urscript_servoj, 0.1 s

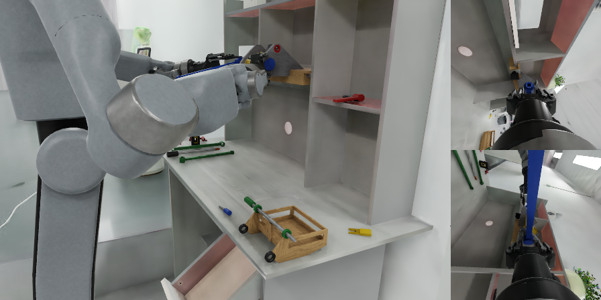R joints -46 47 -15 110 -55 -1 5, 542 3 370, 69 71 15, -21 0 98, 36. L joints 69 -27 -11 -101 -134 21 27, 540 186 369, 68 -71 16, -22 1 98, 36. Camera 25 -881 410, 38 88 -28, 92 -40 0
servoj([-0.8032, 0.8236, -0.2621, 1.9256, -0.9671, -0.0116, 0.0916]) # right
rq_move(164) # right
servoj([1.2004, -0.4631, -0.1877, -1.7553, -2.3395, 0.3693, 0.4658]) # left
rq_move(164) # left

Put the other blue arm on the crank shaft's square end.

rq_move(255) # right
servoj([1.1817, -0.4564, -0.1586, -1.7640, -2.3419, 0.3504, 0.4649]) # left
rq_move(255) # left
